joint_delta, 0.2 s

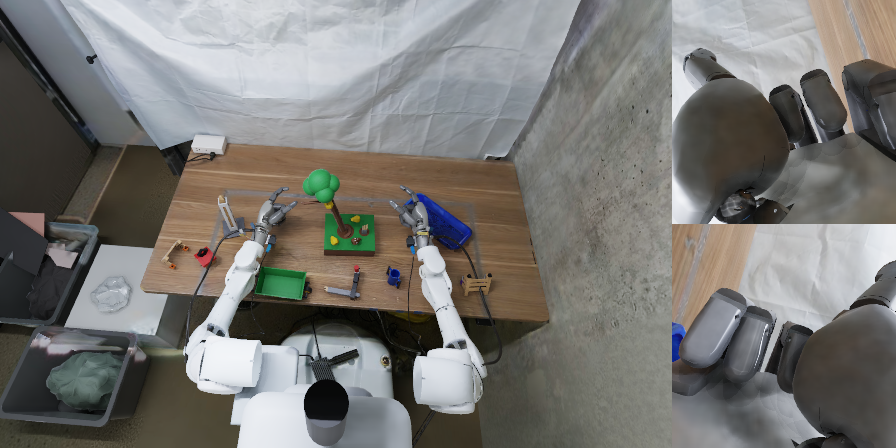R joints -49 -28 -18 -79 34 15 1, 664 -163 192, 43 89 16, -87 35 35, 95, tips -44 -114 235, -44 -230 234, -7 -141 131, 15 -145 126, 32 -144 125. L joints 48 29 21 -73 -35 -16 -2, 650 209 157, 48 -87 10, 81 40 -42, 95, tips -60 109 237, -62 219 236, -17 134 146, 1 139 144, 16 149 121. Camera -128 5 1299, 51 3 -86, 8 -100 2

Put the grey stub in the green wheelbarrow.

R501492499509491509512460t505487502i507518504
